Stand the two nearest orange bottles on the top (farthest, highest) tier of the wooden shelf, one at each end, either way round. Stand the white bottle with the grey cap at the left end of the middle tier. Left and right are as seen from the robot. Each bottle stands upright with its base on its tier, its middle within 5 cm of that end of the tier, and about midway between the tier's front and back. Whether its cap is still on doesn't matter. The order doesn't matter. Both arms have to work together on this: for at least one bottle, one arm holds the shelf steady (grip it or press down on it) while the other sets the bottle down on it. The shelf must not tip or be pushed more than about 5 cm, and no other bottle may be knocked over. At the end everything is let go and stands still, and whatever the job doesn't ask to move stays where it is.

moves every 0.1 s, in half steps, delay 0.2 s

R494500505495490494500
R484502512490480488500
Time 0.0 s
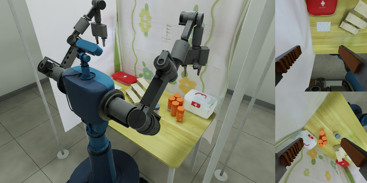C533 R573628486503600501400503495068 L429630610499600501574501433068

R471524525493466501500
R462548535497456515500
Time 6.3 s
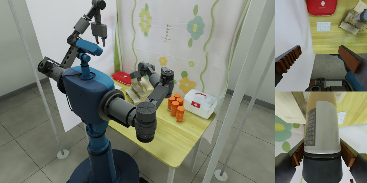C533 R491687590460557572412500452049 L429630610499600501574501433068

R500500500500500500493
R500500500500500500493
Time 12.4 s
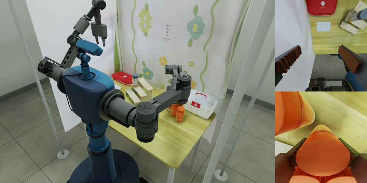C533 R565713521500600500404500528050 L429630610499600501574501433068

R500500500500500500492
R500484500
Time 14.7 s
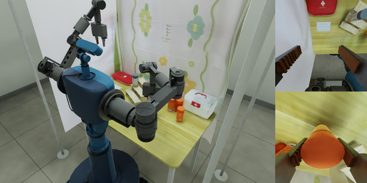C533 R524709525500600500404500528049 L429630610499600501574501433068

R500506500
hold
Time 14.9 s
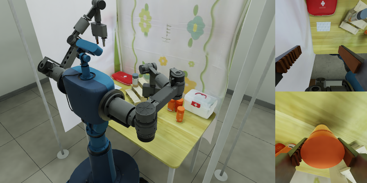C533 R524710525500600500404500527049 L429630610499600501574501433068

hold
hold
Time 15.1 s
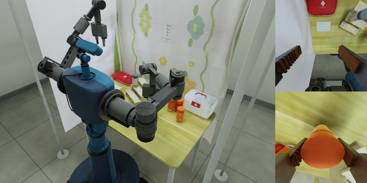C533 R524710525500600500404500527049 L429630610499600501574501433068

hold
R500500500500500500519 L513514491500504503460
R500500500500500500519 L526528481498506507460
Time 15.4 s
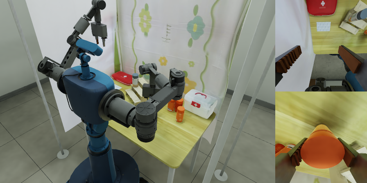C533 R524711525500600500404500527049 L429630610499600501574501433068

R500500500500500500507 L538546470499510508460
L547556462501512510467
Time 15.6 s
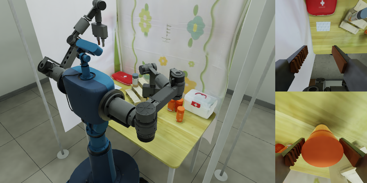C533 R524711525500600500404500527064 L430631609498600501574502432038

R499486493 L550568457502514509490
R497472487 L558576450505514506500
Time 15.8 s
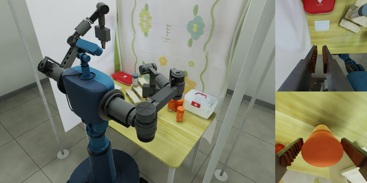C533 R524711525500600500404500527068 L435637606495600501571505430004

R495448478 L560584443507516502500
R491430468 L563592441507516499500
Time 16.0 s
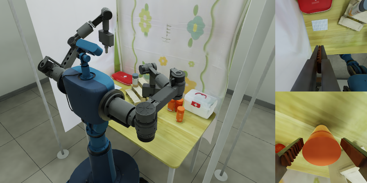C533 R523709524500600500404500527068 L441644601492600503567508426000

R489436475511510491500 L563596438509518495500
R488448486521520485500 L566600435509518492500
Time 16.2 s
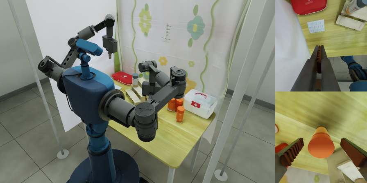C533 R522703521500600500404500527068 L448654594492599506563510423000

R490468495530526480500 L566602435509518489500
R490486501534530478500 L564600437510516487500
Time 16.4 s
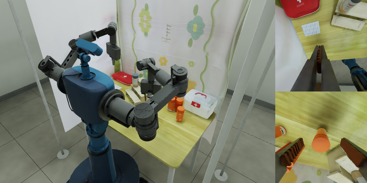C533 R521696519504600505406502533068 L455664588495599510558511420000

R493500504537530479500 L564600440508516482500
R495512507537528481500 L564598442507516481500
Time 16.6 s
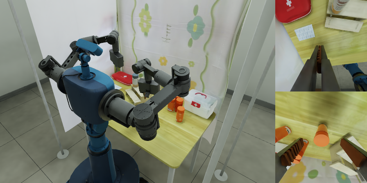C533 R520694518513598516411505545068 L462675581500599514554512417000

R501520507531524487500 L560592451504514480500
R502524506526520491500 L560590456501514480500
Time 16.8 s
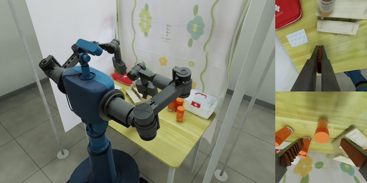C533 R519694519523593528417504556068 L469686575508598517550511414000

R501514504513510494500 L559580468500512482500
R500506500 L554574474498510483500
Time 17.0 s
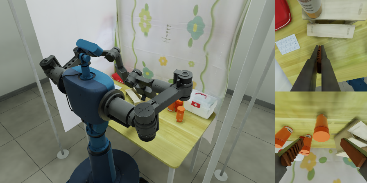C533 R519696520530588536423501564068 L476696570516597518546508412000

L549560487497506484500
L544550496497504487500
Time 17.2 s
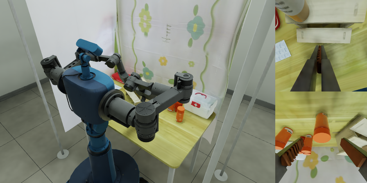C533 R519697520533587538425500566068 L482704567524596517543505410000

L524526500498502494500
L506506500
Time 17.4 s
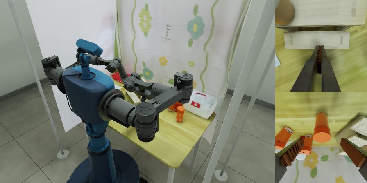C533 R520697520533587538425500566068 L487710565529594515541502409000

hold
hold
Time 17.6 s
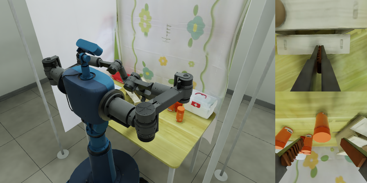C533 R520697520533587538425500566068 L489712565531594514541500409000

hold
R505520506
